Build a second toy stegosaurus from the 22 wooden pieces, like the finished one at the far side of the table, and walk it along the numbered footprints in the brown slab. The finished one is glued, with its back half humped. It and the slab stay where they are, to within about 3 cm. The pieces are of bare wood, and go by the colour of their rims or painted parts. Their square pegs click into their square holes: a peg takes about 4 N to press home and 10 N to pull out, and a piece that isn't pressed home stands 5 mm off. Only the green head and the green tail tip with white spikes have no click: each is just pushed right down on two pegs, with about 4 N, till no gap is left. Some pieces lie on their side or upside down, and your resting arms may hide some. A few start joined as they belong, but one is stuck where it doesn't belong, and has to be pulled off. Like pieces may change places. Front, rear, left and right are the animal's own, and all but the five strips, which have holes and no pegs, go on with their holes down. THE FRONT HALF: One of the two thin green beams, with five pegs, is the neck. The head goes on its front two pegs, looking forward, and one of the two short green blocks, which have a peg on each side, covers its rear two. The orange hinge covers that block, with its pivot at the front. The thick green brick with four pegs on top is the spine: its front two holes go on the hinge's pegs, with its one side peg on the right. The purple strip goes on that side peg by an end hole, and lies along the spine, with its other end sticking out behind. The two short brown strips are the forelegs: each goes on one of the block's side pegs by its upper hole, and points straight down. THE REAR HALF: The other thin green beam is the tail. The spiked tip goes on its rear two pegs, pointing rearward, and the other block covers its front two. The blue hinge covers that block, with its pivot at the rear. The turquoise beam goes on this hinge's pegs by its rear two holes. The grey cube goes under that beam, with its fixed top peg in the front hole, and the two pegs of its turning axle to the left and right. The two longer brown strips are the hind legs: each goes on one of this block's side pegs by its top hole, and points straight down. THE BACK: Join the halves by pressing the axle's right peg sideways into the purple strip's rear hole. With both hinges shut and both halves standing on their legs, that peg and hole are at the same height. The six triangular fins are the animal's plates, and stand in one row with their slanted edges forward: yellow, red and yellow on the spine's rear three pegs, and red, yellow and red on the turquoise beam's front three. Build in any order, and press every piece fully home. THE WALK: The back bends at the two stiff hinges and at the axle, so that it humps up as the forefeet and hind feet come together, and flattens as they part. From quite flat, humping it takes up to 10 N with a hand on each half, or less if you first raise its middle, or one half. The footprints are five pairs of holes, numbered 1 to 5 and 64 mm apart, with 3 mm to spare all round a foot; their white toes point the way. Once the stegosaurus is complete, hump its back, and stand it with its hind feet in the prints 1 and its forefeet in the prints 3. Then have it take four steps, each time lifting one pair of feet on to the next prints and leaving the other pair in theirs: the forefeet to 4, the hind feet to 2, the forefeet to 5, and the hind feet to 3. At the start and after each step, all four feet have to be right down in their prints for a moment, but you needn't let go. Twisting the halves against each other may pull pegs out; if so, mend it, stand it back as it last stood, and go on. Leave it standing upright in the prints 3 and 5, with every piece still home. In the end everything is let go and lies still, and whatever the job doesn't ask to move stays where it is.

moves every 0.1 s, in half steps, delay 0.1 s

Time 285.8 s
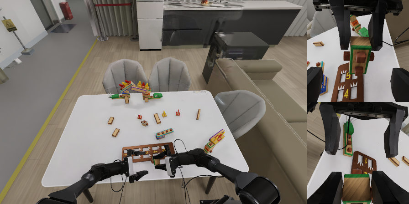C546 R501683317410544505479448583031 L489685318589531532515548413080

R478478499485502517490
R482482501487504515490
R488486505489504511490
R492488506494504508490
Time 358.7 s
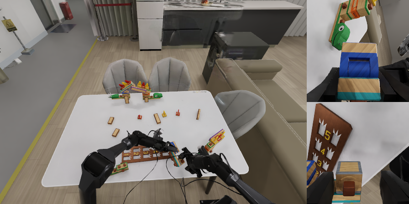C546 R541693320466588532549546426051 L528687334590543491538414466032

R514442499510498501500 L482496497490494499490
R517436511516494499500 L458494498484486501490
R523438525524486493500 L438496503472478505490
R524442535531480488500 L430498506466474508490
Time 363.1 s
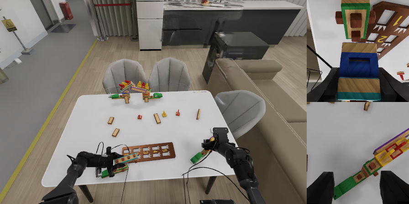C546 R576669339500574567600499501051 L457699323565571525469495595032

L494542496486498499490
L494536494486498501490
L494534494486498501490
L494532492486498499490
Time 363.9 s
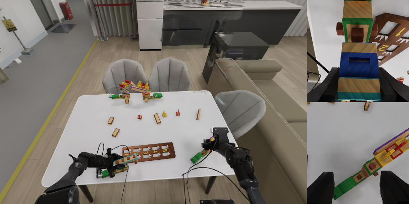C546 R576669339500574567600499501051 L456703323565572523467500595032

L500504496
hold
hold
hold
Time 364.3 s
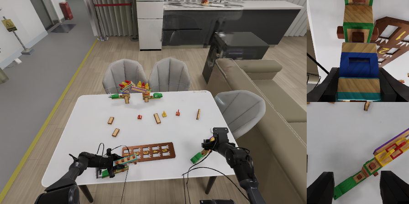C546 R576669339500574567600499501051 L456704323565573522467501594032

hold
L502502498
L502504498
L502506498
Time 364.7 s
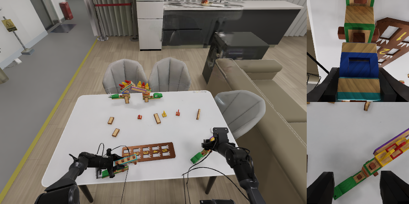C546 R576669339500574567600499501051 L456704322565573522467501594032

L502506498
L502506500
L502504502
L502504504
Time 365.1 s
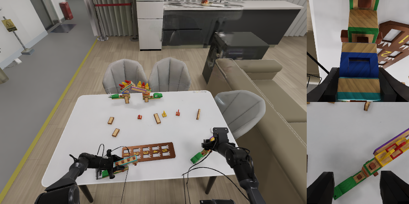C546 R576669339500574567600499501051 L456705322564573521467502594032

L502504504
L502504504
L502504502
L502506502
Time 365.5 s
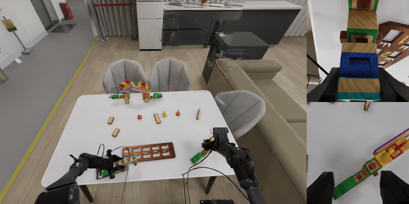C546 R576669339500574567600499501051 L456705322565573521467501594032

L500510502500502500490
L500508502
L500508502
L500508502
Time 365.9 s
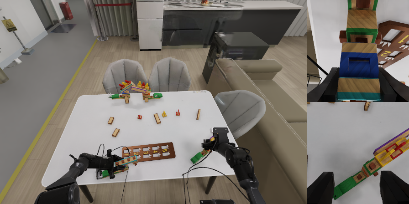C546 R576669339500574567600499501051 L456705322565573522467501594032

L500508502
L500508502
L500508502
L500508500
L500508502
L500508502
L500508500
L500508500
L500508502
L500508500
L498508500
L498508498
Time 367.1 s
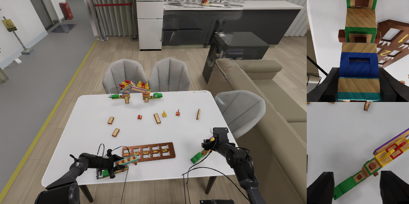C546 R576669339500574567600499501051 L456705322565572522467501595032

L498508498
L498504500
L498500500
L496500500
L494500502498500502490
L496500502
L496500500
L498498502
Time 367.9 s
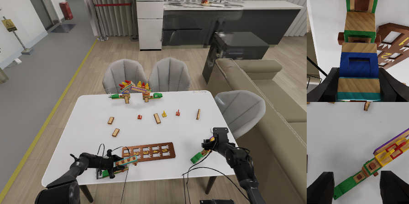C546 R576669339500574567600499501051 L456706322565573520468502595032

L498496504
L500496502
L502496502
L502498502
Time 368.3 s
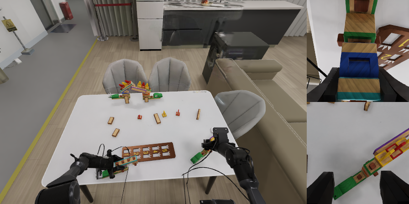C546 R576669339500574567600499501051 L455707322565574520468502595032

L502500500
hold
hold
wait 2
L496514498500500504490
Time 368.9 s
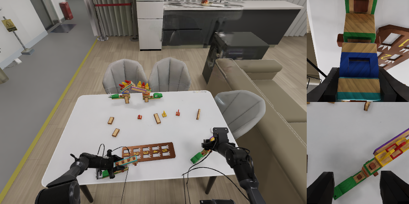C546 R576669339500574567600499501051 L456707322565573520468502595032

L490528494500498508490
L480540493497498514490
L472550493495496518490
L466550492495496516490
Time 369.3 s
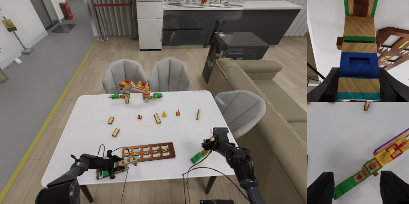C546 R576669339500574567600499501051 L455708322564574521467501594032

L464552490495496516490
L464548492497496516490
L466546490495496516490
L470544490493496522490
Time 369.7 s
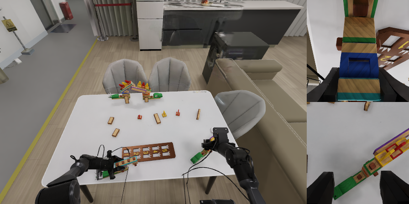C546 R576669339500574567600499501051 L455708322565573522467500594032

L476542491491498526490
L474544491491496526490
L472542493493498524490
L482524495497500510490
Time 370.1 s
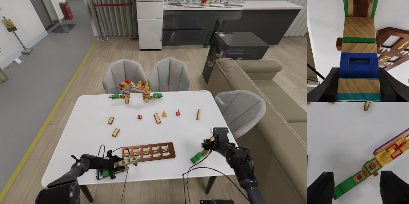C546 R576669339500574567600499501051 L456708322563574522466501594032

L492508498500500500490
L496498498500502498490
L500490498500502496490
L500492498
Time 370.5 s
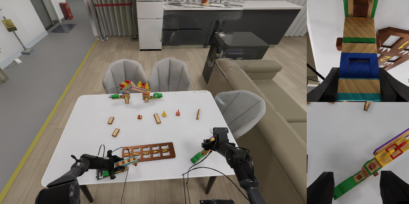C546 R576669339500574567600499501051 L456708322564574522467500594032

L500494498
L500494498
L500494498
L500494498
L500494498
L500494498
L502494498
L502494500
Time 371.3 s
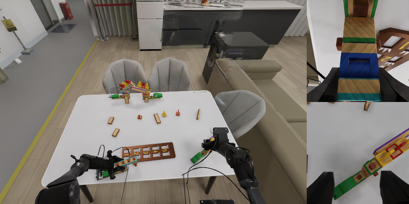C546 R576669339500574567600499501051 L456708321564574521467502594032

L502494502
L502496504
L500496504
L500496504
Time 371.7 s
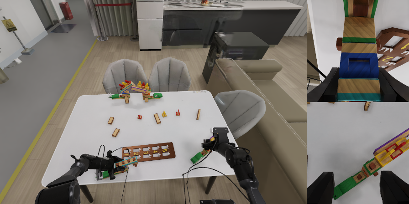C546 R576669339500574567600499501051 L456708321564574521467502594032

L500498504
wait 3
L502502498
L502506496498502500490
L502506496498502500540
L502506496498502500540
R485482521504496504500 L496498496500500500532
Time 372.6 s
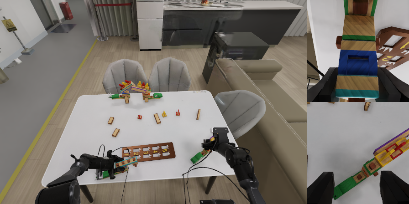C546 R576669339500574567600499501051 L456708321565573520468502595058

R470466541508490506500 L490494496500500500512
R472470537506490506500 L490494496
R464478546508486506509 L486492493
R457480558510484508509 L484488491
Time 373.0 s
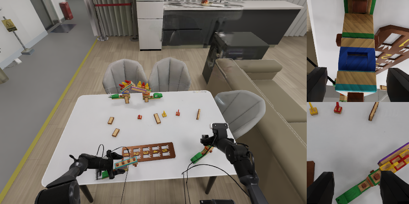C546 R573663345495571571600503505055 L455706321566573521468502595069

R450476570511482511505 L481486489
R448474575515482511500 L481484489
R448474575515484511500 L479484487
R448472575517486511500 L479484489
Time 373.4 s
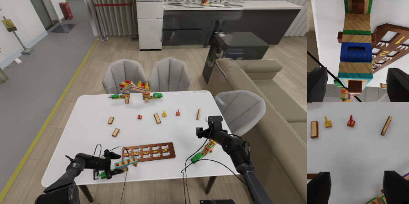C546 R566660356484565575599507514059 L452703321566572521468502595069

R448472577517488513500 L481484489
R450472578519488513500 L481484489
R452470578519490513500 L483484489
R454472578519492511500 L483488489502502508500
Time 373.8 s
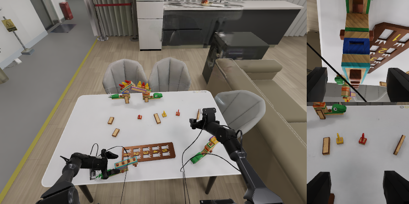C546 R559657369476557579597512521059 L449699319566572521468501595069

R454472580521494511500 L482490491505506512500
R456472578521496511500 L480492493507510516500
R460474578521500511500 L480496495509514518500
R464476578521502511500 L482500495513518521500
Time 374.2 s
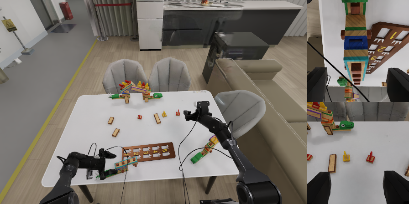C546 R552656383472548583596515524059 L446697318562576521473496596069

R466476578521504511500 L484502495515520521500
R470484579520508509500 L482504499517520523500
R474488577520510507500 L482504501517522523500
R476492573518512507500 L482504503517522525500
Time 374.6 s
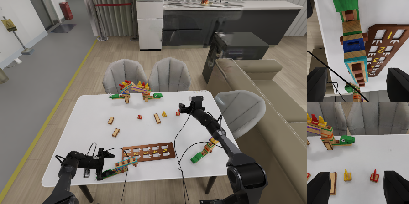C546 R548658398474540588596516521059 L444696317557580520485486598069

R482500569516514505500 L482504507517522525500
R485504565514516503500 L480506509519520527500
R487506561512516501500 L477506511519520527500
R489512554508518498500 L475504513521520527500
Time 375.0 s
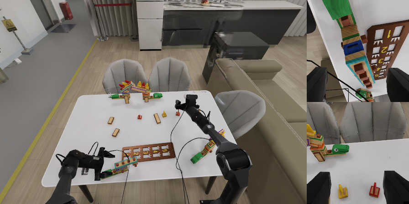C546 R546667411482536591598517513059 L443695317551584519499478598069

R492516548506520496500 L473502517521520527500
R492520542504518496500 L473502519523520527500
R488524533502516494500 L473502521523520529500
R485526527500512494500 L471500523523520529500
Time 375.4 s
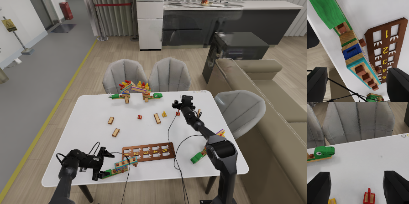C546 R548679420497538592599514497059 L441695317545587520514471595069

R481524523498510492500 L471500525523518529500
R479526519496508492500 L469498526525520529500
R477524515496506492500 L469496526526520531500
R475516511498504494500 L469494528525520529500
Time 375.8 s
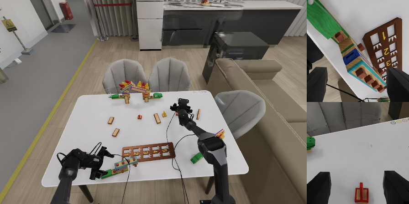C546 R549694424511545589598508484059 L439694317539590522528466590069

R476514509498502494500 L466490530528522533500
R474512509498500494500 L464486534530526536500
R472506509498498494500 L462482536534528540500
R470498508500496494500 L462478538534530542500
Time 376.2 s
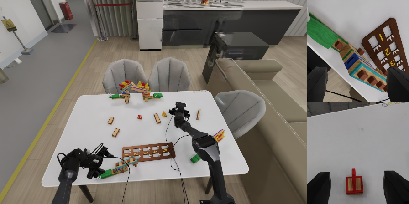C546 R550708424522551583597501474059 L437692318531592525545462581069

R469482512504492496500 L462474540534530542500
R469472516506490498500 L460472544536530542500
R469452516510488501500 L460468546536530542500
R467438514512486501500 L462464548538530544500
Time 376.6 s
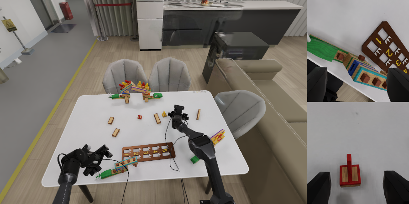C546 R551716424527554580595497470059 L434689319522593531565462566069

R465430514514484503500 L462458548538530544500
R463428514514484503500 L461456550540530544500
R463428514514484503500 L463450552540530544500
R463428514514482503500 L465448554542530546500
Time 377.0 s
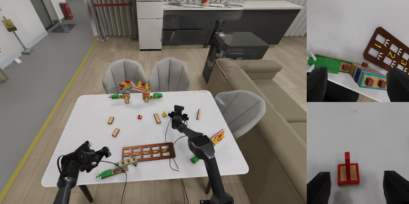C546 R551716424527554580595497470059 L431684321513591538581468549069

R467432512512484503500 L465442556542530546500
R476446509510488503500 L465438556542530546500
R488470503506494500500 L467436556542528544500
R496490502 L469438555540526542500
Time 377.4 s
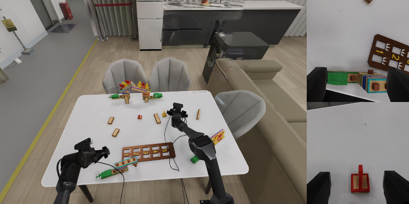C546 R547708426521550584597499477059 L429679323505588547592478532069

L473444553538520536500
R500504498 L475446551536518532500
R502504498 L477448551537516530500
R502504498 L477448551535514530500
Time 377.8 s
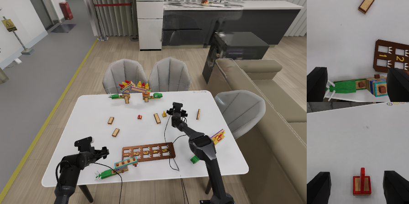C546 R546708426520549584597499477059 L427676324500585552597487521069

L477452551533510524500
L480452549533510524500
L479450551535512526500
L479454551535512526500
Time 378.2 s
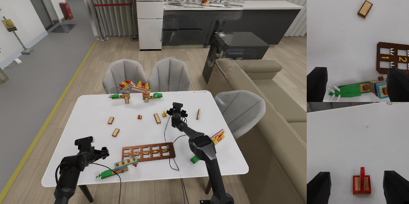C546 R547708426520550584597499477059 L427674325498583555599492515069

L480462549535512526500
L482466547531510522500
L484470545527508517500
L486468543525506515500
